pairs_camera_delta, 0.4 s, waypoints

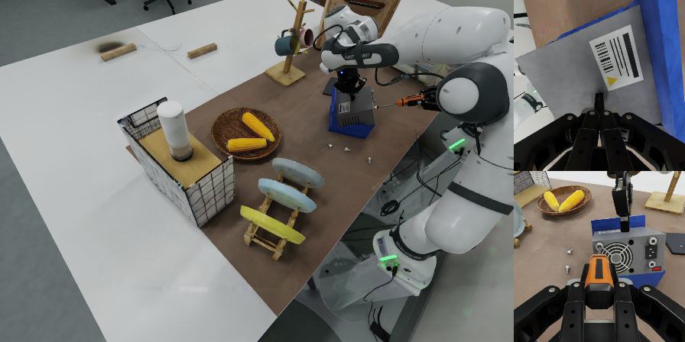R 570 -258 857, -90 3 43, 27 -74 61, 25. L 403 -309 974, 45 59 67, -73 -19 66, 0. Camera 743, 8 -55 -83

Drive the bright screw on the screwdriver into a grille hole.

R: position x=-2 y=+1 z=+1 rotation rx=-1.2 ry=+3.0 rz=-3.2 grip=-25 | L: position x=+7 y=+7 z=+4 rotation rx=-1.1 ry=+1.2 rz=+0.2 grip=-1
